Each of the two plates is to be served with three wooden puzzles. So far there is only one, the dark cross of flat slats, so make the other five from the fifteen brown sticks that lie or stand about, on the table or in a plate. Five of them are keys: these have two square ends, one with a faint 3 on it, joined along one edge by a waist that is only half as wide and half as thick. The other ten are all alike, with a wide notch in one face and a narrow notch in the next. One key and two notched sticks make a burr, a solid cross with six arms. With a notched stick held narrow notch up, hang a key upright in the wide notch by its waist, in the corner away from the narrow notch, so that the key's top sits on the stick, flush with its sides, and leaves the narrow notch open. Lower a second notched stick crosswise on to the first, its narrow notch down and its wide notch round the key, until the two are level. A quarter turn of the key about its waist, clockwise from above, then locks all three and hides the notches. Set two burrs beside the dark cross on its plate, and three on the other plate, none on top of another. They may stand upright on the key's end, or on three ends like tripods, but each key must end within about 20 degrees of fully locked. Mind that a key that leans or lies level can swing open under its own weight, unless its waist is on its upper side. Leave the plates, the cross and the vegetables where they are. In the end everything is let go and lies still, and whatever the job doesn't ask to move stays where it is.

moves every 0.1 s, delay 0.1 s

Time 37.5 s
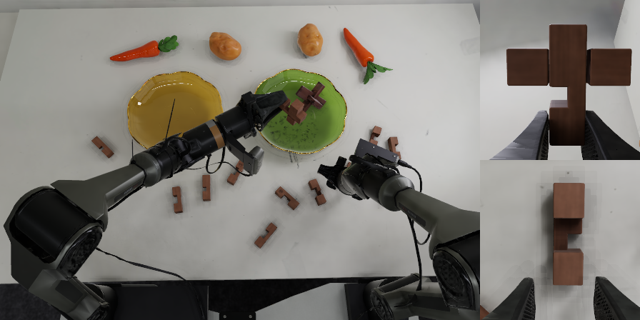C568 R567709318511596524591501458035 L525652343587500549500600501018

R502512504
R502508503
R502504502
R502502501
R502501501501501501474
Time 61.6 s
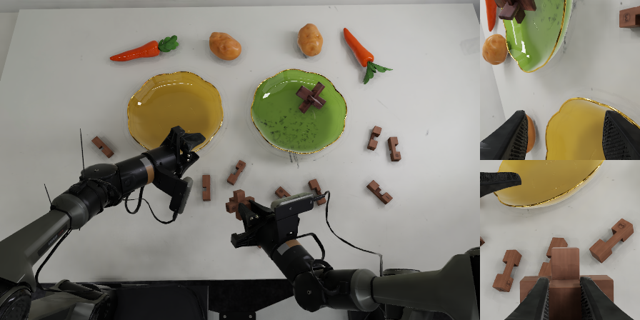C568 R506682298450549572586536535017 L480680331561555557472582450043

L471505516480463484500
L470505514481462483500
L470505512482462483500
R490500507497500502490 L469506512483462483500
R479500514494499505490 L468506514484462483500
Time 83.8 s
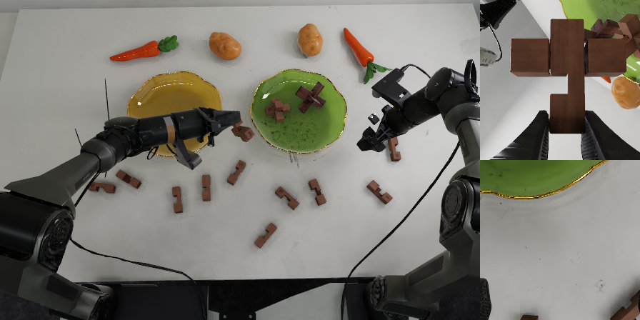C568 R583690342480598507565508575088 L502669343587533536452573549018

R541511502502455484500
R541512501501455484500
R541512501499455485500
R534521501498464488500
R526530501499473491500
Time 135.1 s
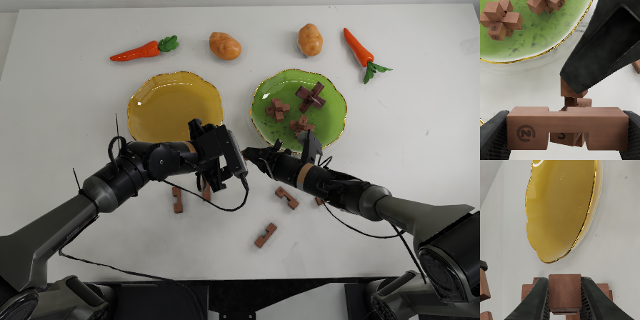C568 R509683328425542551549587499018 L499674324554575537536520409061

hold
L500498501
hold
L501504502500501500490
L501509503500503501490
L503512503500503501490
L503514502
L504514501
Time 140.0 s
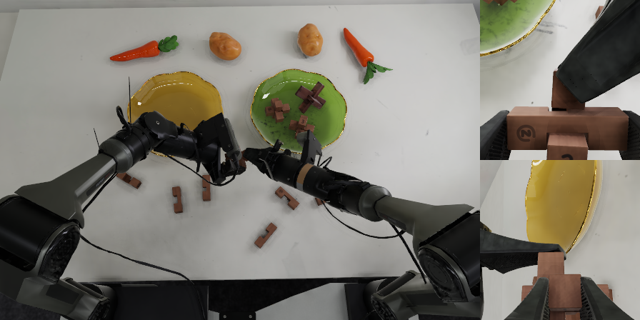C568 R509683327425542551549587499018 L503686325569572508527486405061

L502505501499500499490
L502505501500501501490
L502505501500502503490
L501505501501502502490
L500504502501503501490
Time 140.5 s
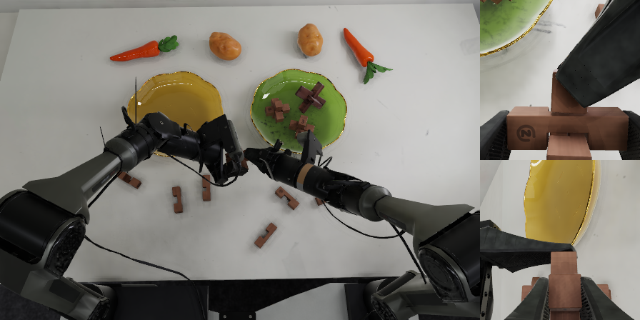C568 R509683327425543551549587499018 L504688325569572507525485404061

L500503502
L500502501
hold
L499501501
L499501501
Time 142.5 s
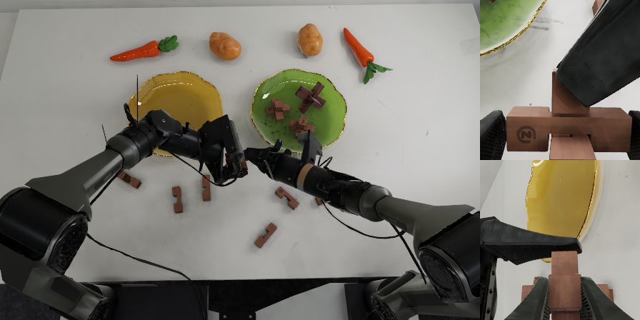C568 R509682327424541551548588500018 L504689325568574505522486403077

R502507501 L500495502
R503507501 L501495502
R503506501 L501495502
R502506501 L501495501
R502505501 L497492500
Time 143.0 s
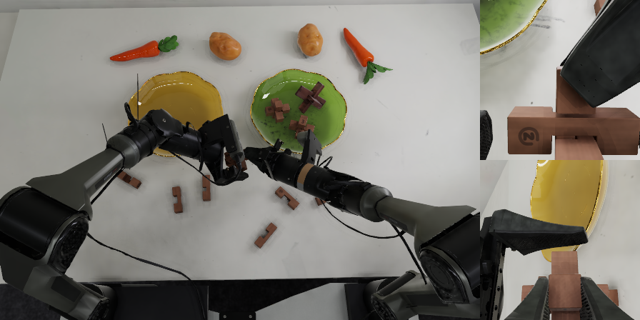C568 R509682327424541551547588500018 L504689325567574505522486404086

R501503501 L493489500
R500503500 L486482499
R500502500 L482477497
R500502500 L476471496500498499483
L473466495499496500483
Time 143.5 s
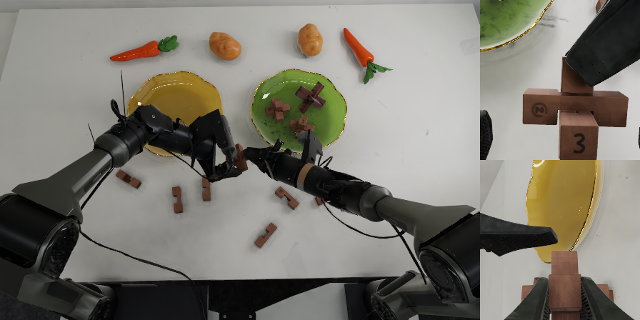C568 R509683327425542551548587499018 L499684326567574506524486404082

L479473495493484500473
L486482494487474501481
R500500500499499501490 L493491494483467500473
R501500499 L497497495483464500481
L499498496484464500491
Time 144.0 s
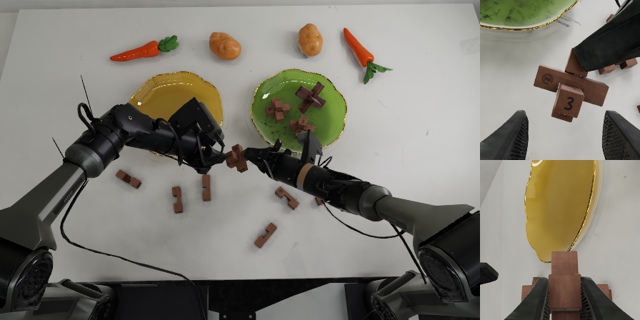C568 R509683327425543550549587499018 L493674325564575515550474418038

L499497497485465499500
R501498500 L499497497485467499500
R501498500 L499498496486468499500
L500497496487469499500
L500496498488470498500
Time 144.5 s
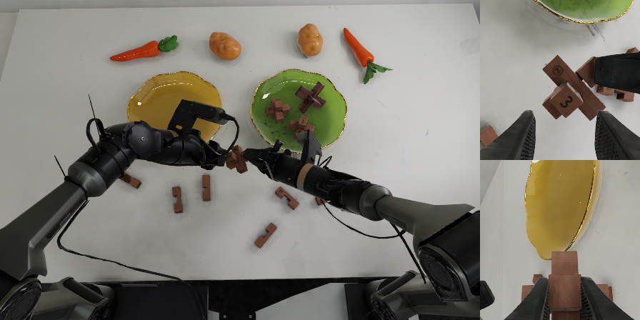C568 R509683327424542550548588499018 L493674323554580525581459457034

L501494498489470497500
L502491499489470497500
L504490500489469496500
L504490500489469496500
L507502502491475497500
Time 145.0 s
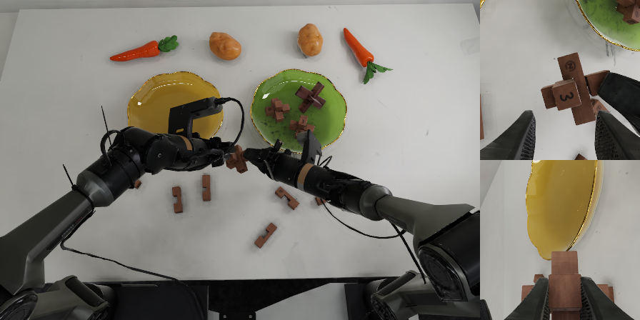C568 R509683327424542549548588499018 L493672322542585531588453508034

L511514506493481498500
L509515506496490499500
L507509505499495500500
L504501504
L504498503
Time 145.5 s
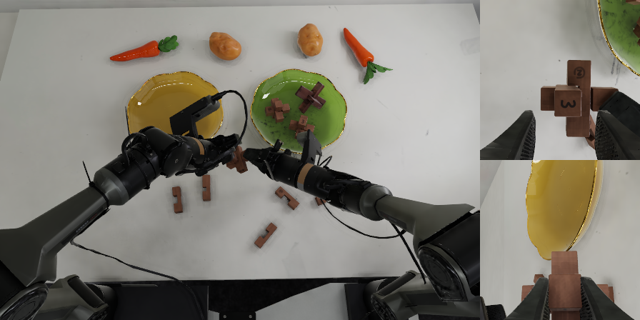C568 R509683327424542549548588499018 L495676322537587531585454527034

L503499503
L504499502
L503500502
L502499501
hold
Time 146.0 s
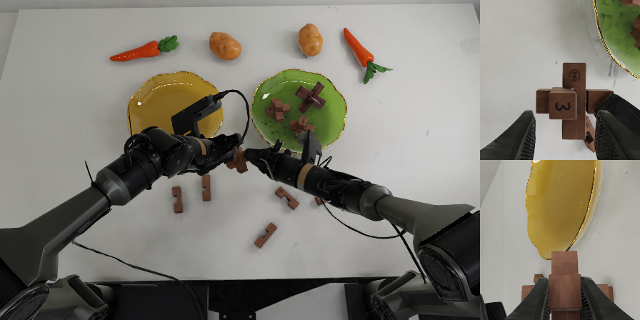C568 R509683327424542549548588499018 L496676323537587532585454526034

hold
hold
L503507501499501500500
L506515501499502500500
L507519501498502500500
L508520500497502500500
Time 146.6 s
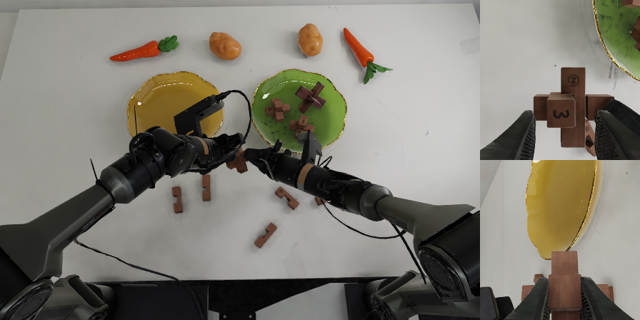C568 R509683327424542549548588499018 L497678324537587532585454526034

L505518498497502500500
L503515497497501500500
L501509497
L500506497
L499505496499501501476
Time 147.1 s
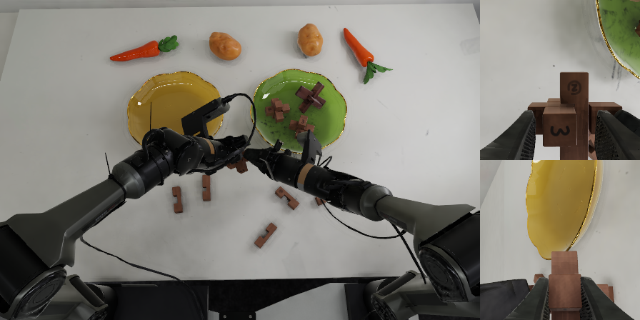C568 R509683327424542549548588499018 L499682325538587530585454526034

L499504496499501501476
L499504496499501501488
L498504497499501501492
L499504497499500501492
L499504497499500501492
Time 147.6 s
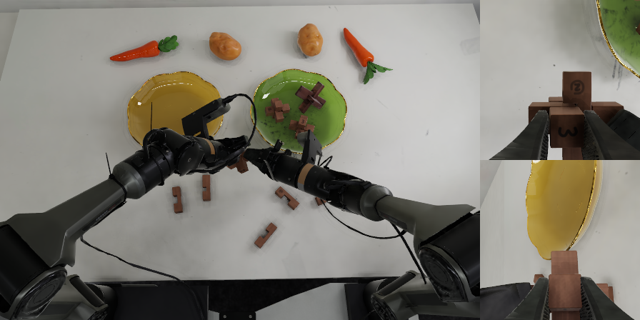C568 R509683327424542550548588499018 L500682324538587530585454525018

L498502499502504501490
L497501502505508501490
L498500503510517501490
R499498501 L499498503514524500490
R498497501 L499497502516528500490
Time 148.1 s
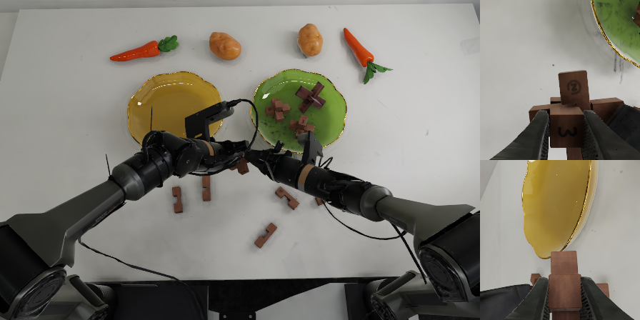C568 R509684327425543549549587498018 L500683324541586531588454511018

R498497501 L499497502517529500490
R498497501 L500497502517529500490
R498497501 L500497502518530499490
R499498501 L500496502518530499490
R498498501 L500496502518530499490
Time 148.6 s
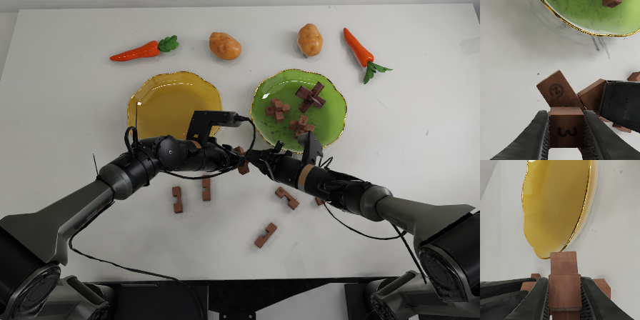C568 R509684327425543549549587498018 L501683325555578529582455464017

R499498500 L501497501517530499490
L502498500516530499490
L502498500516530499490
L503498500516530499490
L502498500517531499490
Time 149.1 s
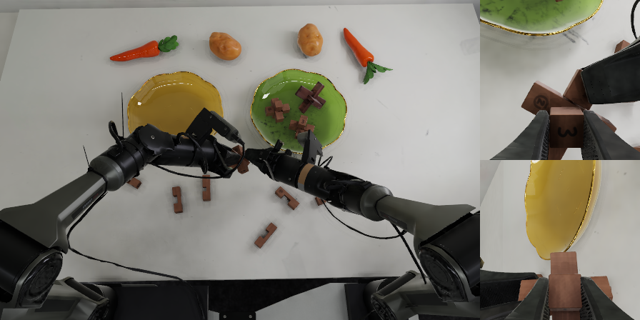C568 R509683327424543550548588499018 L501682325567571521558468425017

L502497500516531499490
L502497500514526499490
L502498500511522499490
L502498500506513499490
L501498500503507499490
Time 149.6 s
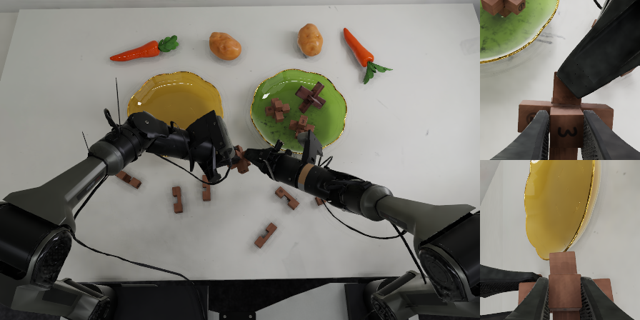C568 R509683327424543550548588499017 L502682325573568509526485404017

hold
hold
hold
hold
hold
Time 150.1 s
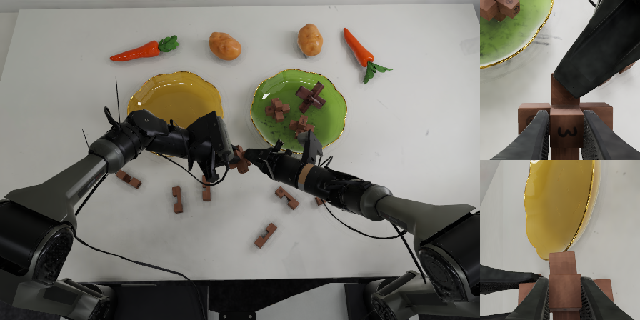C568 R509683327424543550548588498018 L502682325573568508522487403017

hold
hold
hold
hold
hold
R500501500500499499526
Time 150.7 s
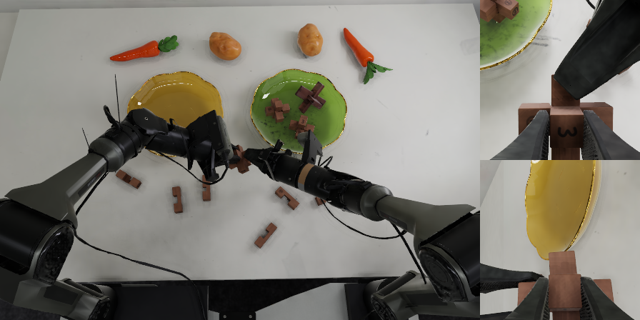C568 R509683327424542550548588499018 L502681325573567507522487403017

R500501500500499499526
R500501500500499499518
R502503502
R502503502
R502503502
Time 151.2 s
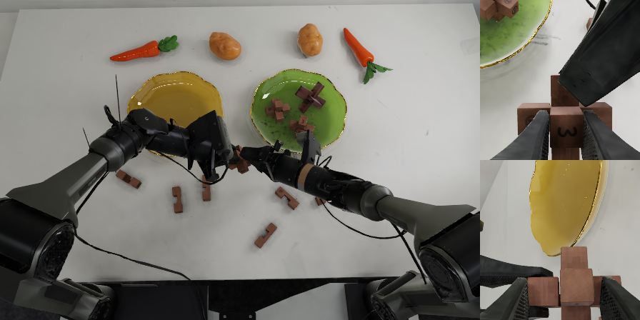C568 R508682326423541548547588500042 L502682325573568507522486403017

R503503502
R506502500 L500499500
R509500497 L499500501
R513496493 L497501502
R517495488 L496502503
R517501484502498493500 L492501512499496502490
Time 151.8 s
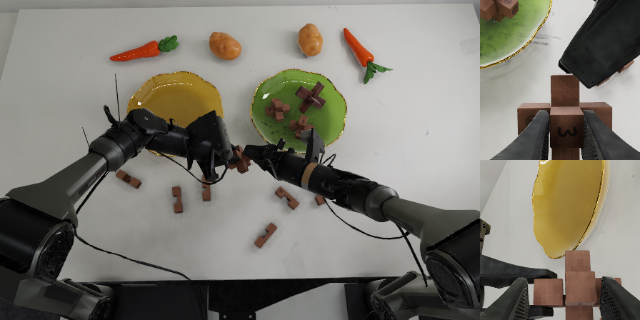C568 R510680326423541549547588501042 L501682325573568507521487403017

R515505483506496486500 L489502521498493505490
R507514485513491476500 L483501534497487509490
R499522487518486469500 L478500544496482512490
R494526486521482465500 L474502548495479514490
R492523487522480464500 L471505549495477515490
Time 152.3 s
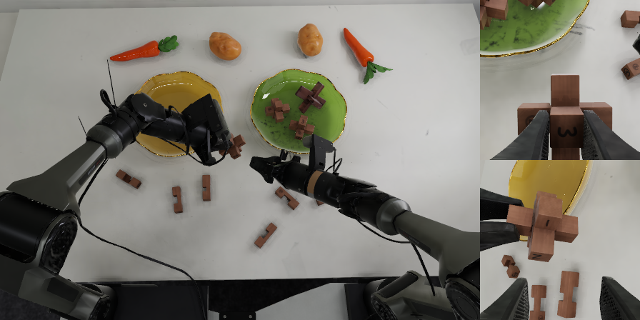C568 R513684321431554548569568525042 L495681337564576514536487408017

R492521486520479464500 L468508548495477515490
R493521484519478464500 L467509548495477515490
R496521482517476465500 L467508548496477514490
R497522480516475465500 L467507549496477514490
R499522476514473465500 L468507546495477513490
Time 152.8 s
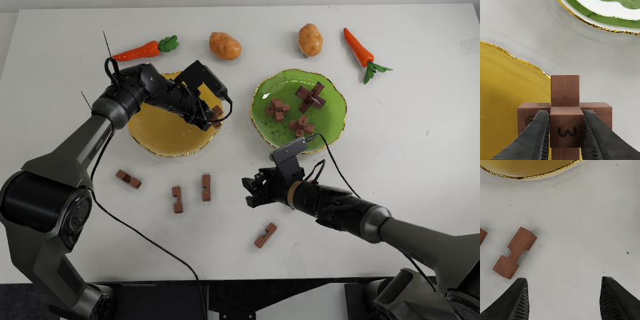C568 R510689315444569545577524559042 L484684355543587524561492421017

R500522473513471464500 L468506545495477513490
R502520472511470465500 L476518534497482510490
R503518472509469465500 L483529523498487507490
R503516475507469466500 L490532512499493504490
R503513479507469465500 L495527509501495502490
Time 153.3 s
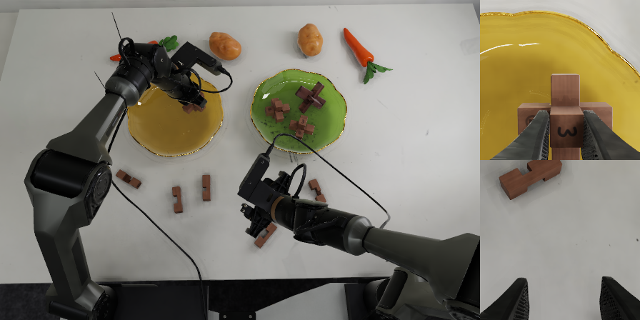C568 R509695305462583540546480587042 L475691367523594524578497438017

R503511480505468466500 L498515507503497500490
R503509478503468466500 L499507506503498500490
R503508475500467466500 L499503505
R504507472498466467500 L500502505
R506505468495465468500 L500502504
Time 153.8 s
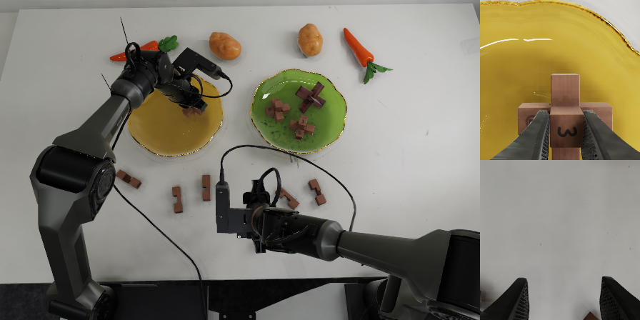C568 R509696297484593534490464593042 L474696368521595525579498439017

R506504465493465469500 L500502504
R507503463491464470500 L499502503
R509502461489464470500 L499501502
R510514468490470476500
R511526476491477481500
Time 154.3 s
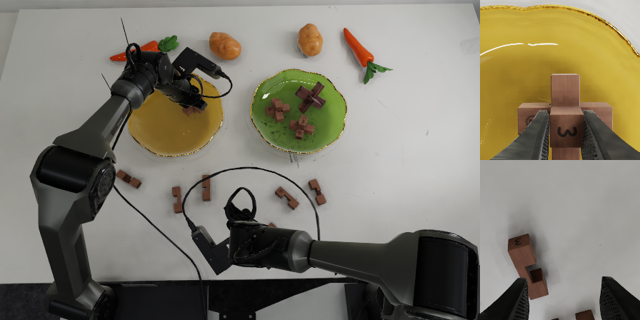C568 R509696285507597524436486575042 L474696369521594527580499440017

R509523485494488488500
R507515491496495493500
R505509493498498496500
R505507494498499497500
R505507495498499497500
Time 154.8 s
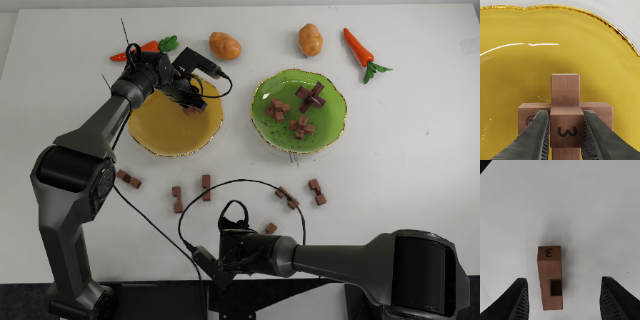C568 R510700281514597521425497566042 L474696369521594527580499440017

R505507495498499497500
R505506496
R503504497
R502502498
hold
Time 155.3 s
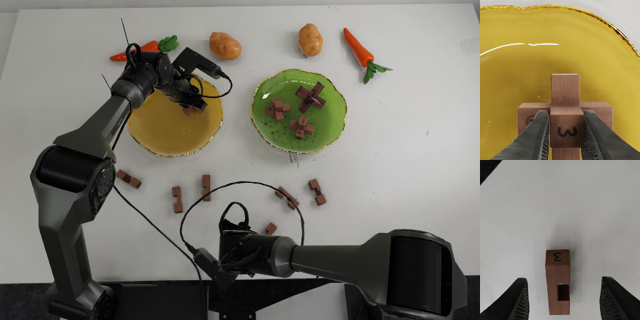C568 R511702280516597519424500565042 L474696369521594527580499440017

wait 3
L500503500
L500506500
L500508500
L501508500
L501508500
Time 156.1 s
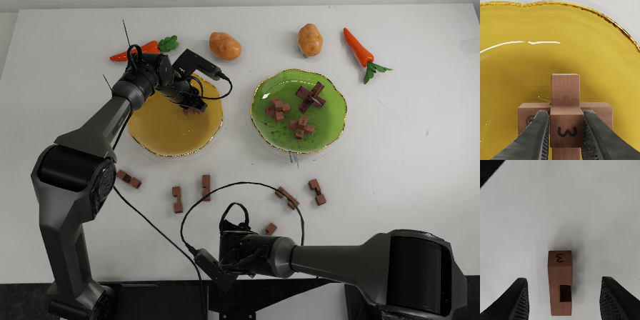C568 R512702280516597519424500565042 L473698369520594527580499440017

L501508501
L501508501
L501508500
L501509500
L500500500
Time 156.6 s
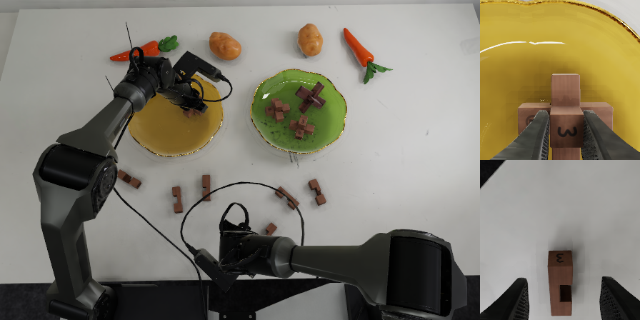C568 R512702280516597519424500565042 L473700370520594528581500441017

L500500500500500500490
hold
hold
L500501499500500500526
L500501499500500500526
L500501499500500500518
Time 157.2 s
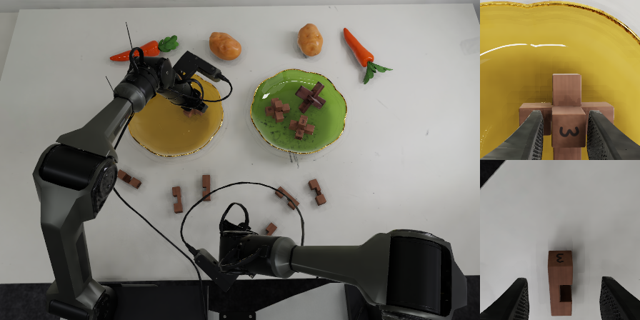C568 R512702280516597519424500565042 L473700370521594528581500441032

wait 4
L500494500
L499489499
L498480497
L497471495
L489463496502498502516
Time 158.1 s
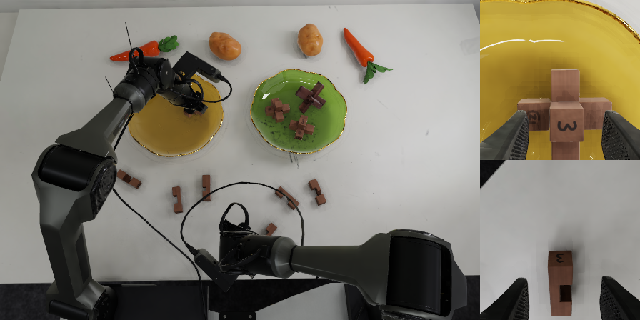C568 R512702280516597519424500565042 L473699369520594528581500441042

L480459498504496504516
L454471502510491511523
L433485505515487517516
L422495502520489520523
L421498500524492521517
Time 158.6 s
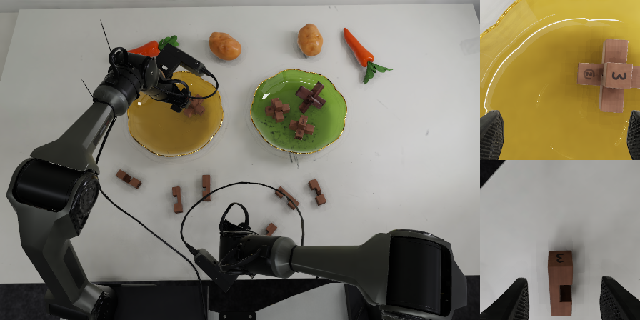C568 R512702280516597519424500565042 L458689368505592539584517449076

L438497489526502516508
L454497480526509511500
L461494472524511502500
L461492467521509493500
L465489467517504488500
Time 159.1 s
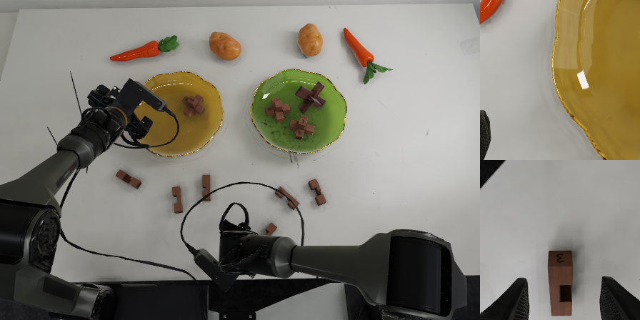C568 R512702280516597519424500565042 L433691359493575566577546456088

L478493470509502486500
L480496460505501481500
L490504443499501476500
L499511429495501471500
L516519427491502471500
